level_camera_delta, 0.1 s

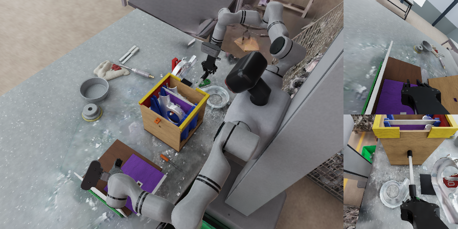R 197 948 906, -15 97 -21, -81 0 59, 5. L -235 924 356, -27 79 55, 40 -42 81, 31. Camera 1090, 0 83 56, 100 0 0

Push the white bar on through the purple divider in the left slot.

R500500500500500500501 L512492488518491496499
